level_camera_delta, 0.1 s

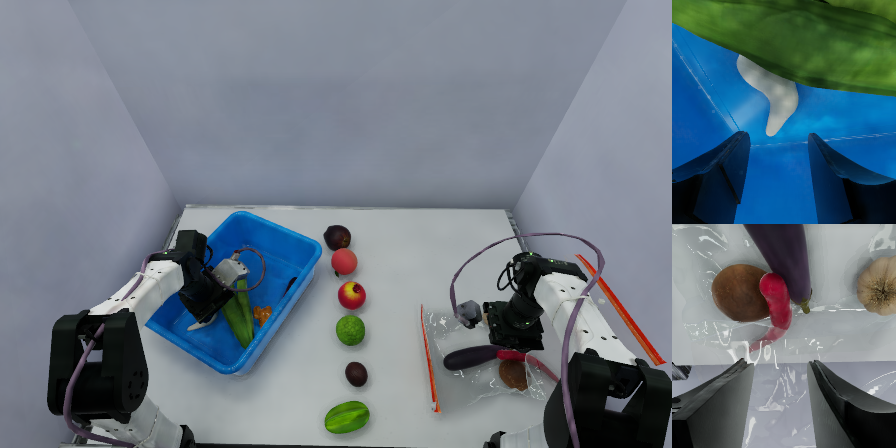R 395 751 321, -1 100 -1, 9 1 100, 41. L -344 796 417, 3 97 24, 69 16 -71, 47. Camera 864, -1 75 66, 100 1 0

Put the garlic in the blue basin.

R491528497500493500499 L500500500500500500501
